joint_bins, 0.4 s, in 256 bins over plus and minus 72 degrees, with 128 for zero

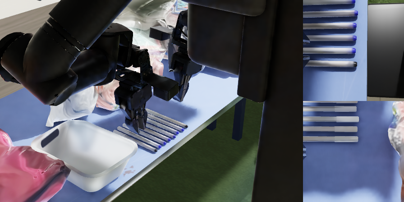R joints -7 -52 64 -128 -107 19 -67, 164 -90 66, 9 20 -97, 1 -98 -21, 0. L joints -27 44 -82 -118 -60 -14 -73, 182 70 42, -3 -10 -99, 0 99 -10, 16. Camera -499 881 724, 53 -68 -50, -79 -62 0

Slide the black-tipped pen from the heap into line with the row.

128 128 128 128 128 128 128 0 129 135 130 120 124 130 134 36
